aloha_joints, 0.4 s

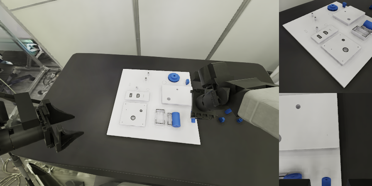R joints 12 109 78 -40 4 16, 380 -171 56, 35 0 -94, -8 -100 -2, 11. L joints 25 75 47 -32 54 55, 296 262 119, 60 -61 -51, -70 -71 2, 74. Camera 191 13 515, 54 8 -84, 8 -100 -4
[0.442, 1.317, 0.815, -0.565, 0.948, 0.952, 1.00, 0.205, 1.894, 1.369, -0.705, 0.077, 0.275, 0.15]

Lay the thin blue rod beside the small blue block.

[0.442, 1.317, 0.815, -0.565, 0.948, 0.952, 1.00, 0.203, 1.895, 1.380, -0.711, 0.072, 0.274, 0.00]
